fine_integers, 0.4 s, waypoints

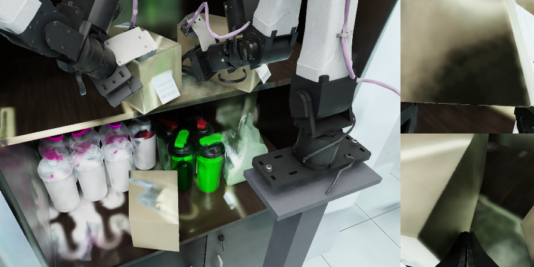R 346 -205 503, 72 57 -41, 62 -78 0, 0. L 317 -65 521, 65 -44 -62, -76 -30 -58, 85. Camera -287 29 830, 72 -33 -61, -40 -92 3
34582,-20452,50306,-22414,-7767,-14502,0,31662,-6494,52077,-20758,17929,-13117,8529

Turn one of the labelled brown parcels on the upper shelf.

30066,-18360,49913,-22646,-8144,-12065,0,29863,-7470,53102,-19396,19929,-14144,8446
